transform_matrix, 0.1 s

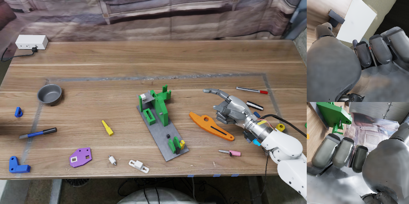R 497 -175 198, -3 98 20, -90 -11 43, 94, tips -56 -109 234, -58 -224 233, -14 -141 137, 7 -140 130, 21 -146 122. L 497 695 96, -32 5 -95, 19 98 -2, 61, tips -67 136 221, -68 210 221, -25 149 131, -6 151 126, 10 156 118. Camera 37 28 877, 57 -1 -82, -3 -100 0
right matrix: -0.440 -0.898 -0.026 0.497 0.166 -0.109 0.980 -0.175 -0.882 0.427 0.197 0.198; gripper: 0.094; thumb: -0.056 -0.109 0.234; index: -0.058 -0.224 0.233; middle: -0.014 -0.141 0.137; ring: 0.007 -0.140 0.130; little: 0.021 -0.146 0.122
left matrix: -0.927 0.192 -0.322 0.497 0.188 0.981 0.045 0.695 0.325 -0.018 -0.946 0.096; gripper: 0.061; thumb: -0.067 0.136 0.221; index: -0.068 0.210 0.221; middle: -0.025 0.149 0.131; ring: -0.006 0.151 0.126; little: 0.010 0.156 0.118

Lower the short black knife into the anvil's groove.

right matrix: -0.444 -0.894 -0.051 0.489 0.156 -0.133 0.979 -0.177 -0.882 0.427 0.199 0.198
left matrix: -0.923 0.183 -0.338 0.495 0.173 0.983 0.058 0.700 0.343 -0.005 -0.939 0.096; gripper: 0.062
